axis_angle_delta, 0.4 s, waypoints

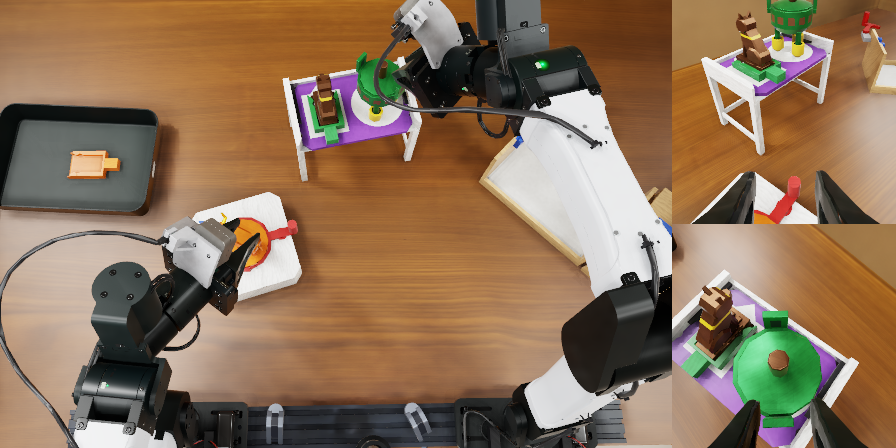R 447 -76 250, 48 53 -70, 75 -66 1, 27. L 239 140 200, 76 -58 -30, -61 -79 -1, 31. Camera 29 22 903, 30 0 -95, -1 -100 0

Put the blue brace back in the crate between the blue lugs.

right position: -0.7 -0.1 1.0; rotation: 0.54 -0.45 0.71 1.7; gripper: 2.8
left position: 0.0 0.0 0.0; rotation: 0.25 0.40 0.88 0.2; gripper: 3.0
